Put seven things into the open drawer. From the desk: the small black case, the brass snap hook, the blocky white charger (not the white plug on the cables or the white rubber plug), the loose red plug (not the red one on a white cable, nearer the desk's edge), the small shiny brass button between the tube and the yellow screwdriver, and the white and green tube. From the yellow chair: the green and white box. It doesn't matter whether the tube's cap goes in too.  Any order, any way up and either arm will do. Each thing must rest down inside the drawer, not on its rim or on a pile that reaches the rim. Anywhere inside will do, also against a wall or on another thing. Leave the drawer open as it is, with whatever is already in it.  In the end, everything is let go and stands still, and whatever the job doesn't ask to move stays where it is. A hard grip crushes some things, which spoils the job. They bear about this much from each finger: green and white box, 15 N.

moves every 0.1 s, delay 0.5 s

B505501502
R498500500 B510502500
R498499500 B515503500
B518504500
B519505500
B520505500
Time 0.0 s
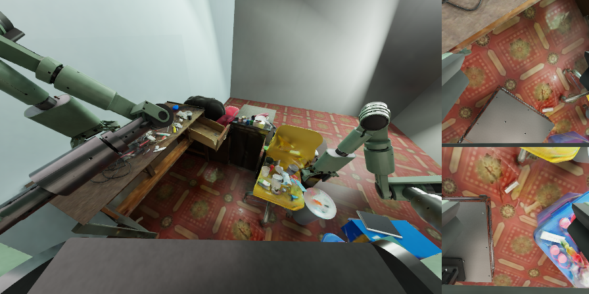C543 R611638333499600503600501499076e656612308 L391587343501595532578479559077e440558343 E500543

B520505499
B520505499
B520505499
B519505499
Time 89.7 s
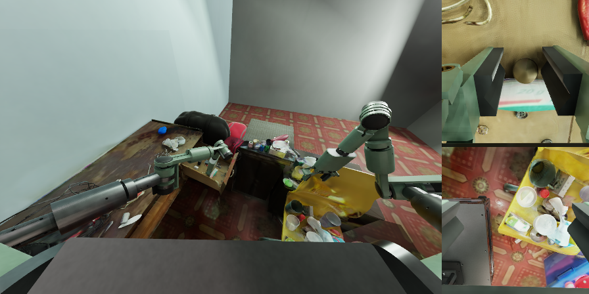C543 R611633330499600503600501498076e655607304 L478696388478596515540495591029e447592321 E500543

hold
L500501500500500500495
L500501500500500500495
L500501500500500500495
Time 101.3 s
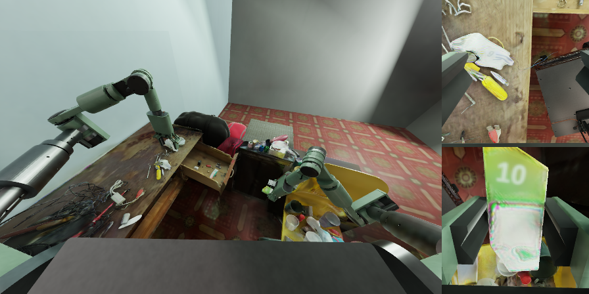C543 R570666337495597525550480585040e633629294 L434614372500600500595500469073e367555345 E500543

R452486540503497501500e464477529
R453487540503498500500
R452487539502498500500
R452486539502497501500
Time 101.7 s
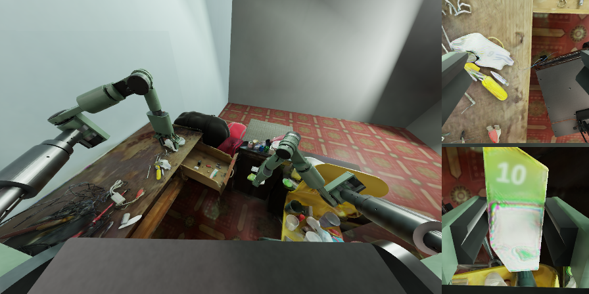C543 R551661355493596528546478586040e615624310 L434614372500600500595500469073e367555345 E500543

R452488540502497501500
R453491539502497501500
R459511535503497501500e463488498
R465530532503497501500e467498490
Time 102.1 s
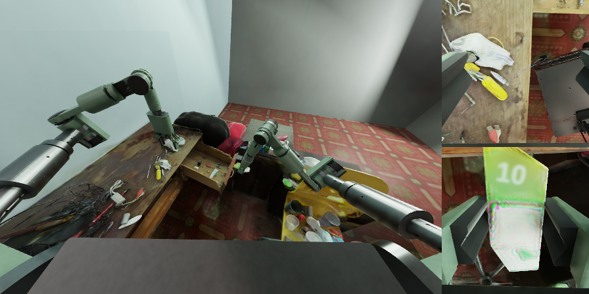C543 R531656372492595531543475587040e599615322 L434614372500600500595500469073e367555345 E500543

R477547522502498501500
R487555516502498501500
R491558516
R491557517
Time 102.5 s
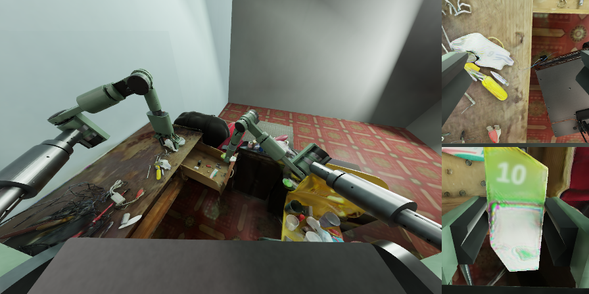C543 R511653390489593534539473588040e584605328 L434614372500600500595500469073e367555345 E500543

R492544515
R493532513
R494523510
R496518507
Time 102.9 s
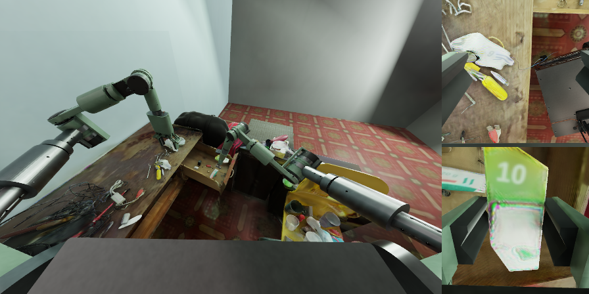C543 R503673401486592536537470588040e575606324 L434614372500600500595500469073e367555345 E500543

R498509503500500500515
R499501500500500500515
R500499500500499500512
R500499500500499500505
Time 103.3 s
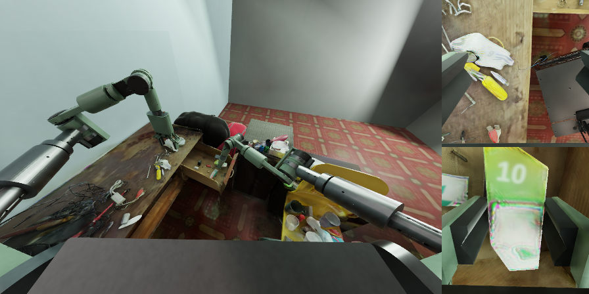C543 R501692407487592536536471588040e567604322 L434614372500600500595500469073e367555345 E500543

hold
hold
hold
hold
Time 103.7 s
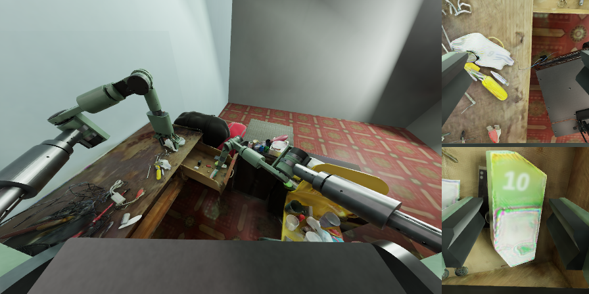C543 R500696408487592536536470588051e563602322 L434614372500600500595500469073e367555345 E500543

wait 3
R501492497
R502484494
R505469490500500500506
R508459484500501500506
R509452483497504499508
R511449483494508498506
R510445484493510499507
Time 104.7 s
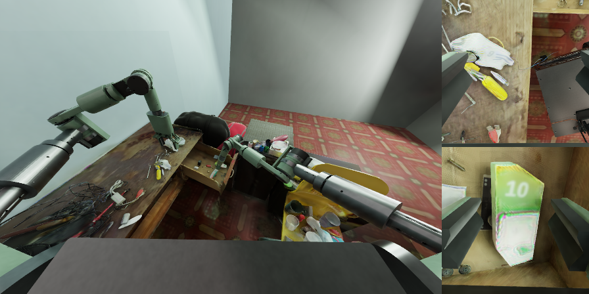C543 R499692408486592537535470589052e565603322 L434614372500600500595500469073e367555345 E500543

R509444483491510499506
R513447479491511499507e489480508
R514449475492511499506e491484505
R518457467491511498508
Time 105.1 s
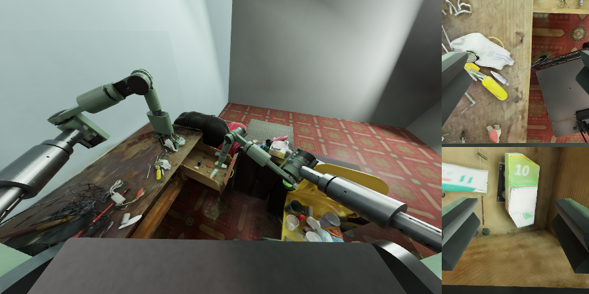C543 R502675400489594533539473588057e572605324 L434614372500600500595500469073e367555345 E500543

R520461463491511499506
R523467459491511499508
R524471457491511499506
R521476463492509499507
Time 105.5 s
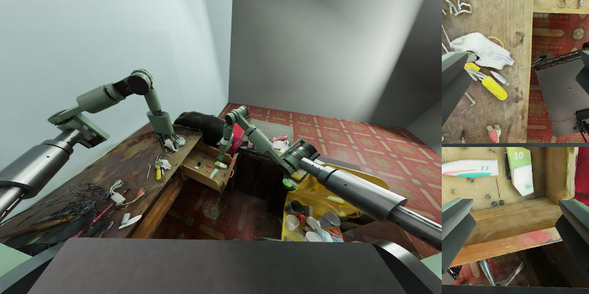C543 R508652391495597523554484583062e570597328 L434614372500600500595500469073e367555345 E500543

R518480468493507499505
R512486479496505499505
R506492489498503499500
R502497495
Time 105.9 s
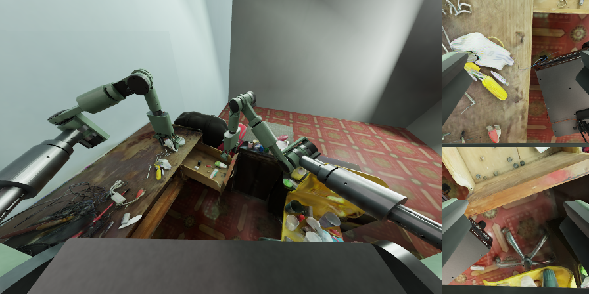C543 R516636374499600510568494573068e569594329 L434614372500600500595500469073e367555345 E500543

hold
hold
hold
hold
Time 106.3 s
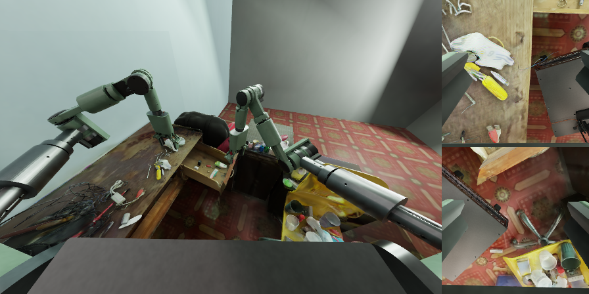C543 R523628362501600501575498567072e569595329 L434614372500600500595500469073e367555345 E500543

hold
hold
hold
hold
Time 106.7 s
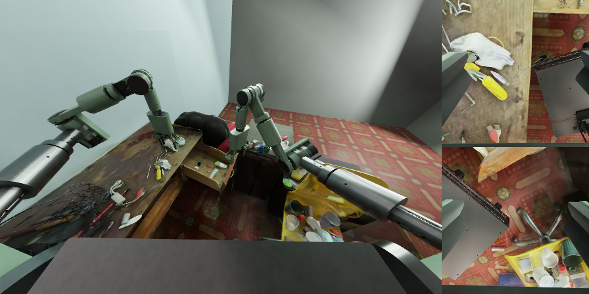C543 R523628362501600501575499566072e569595329 L434614372500600500595500469073e367555345 E500543

hold
hold
hold
hold
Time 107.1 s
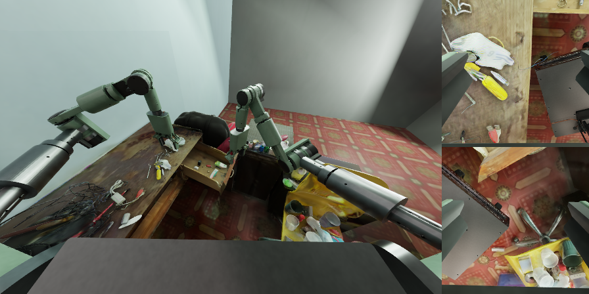C543 R523628362501600501575499566072e569595329 L434614372500600500595500469073e367555345 E500543

hold
hold
hold
hold
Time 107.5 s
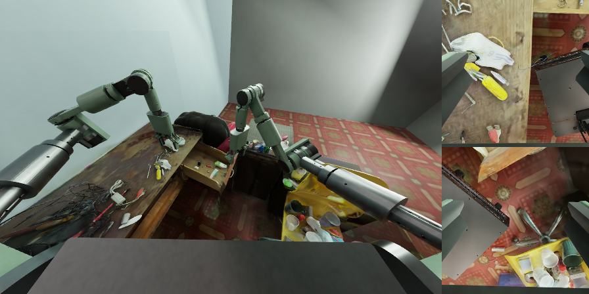C543 R523628362501600501575499566072e569595329 L434614372500600500595500469073e367555345 E500543

done
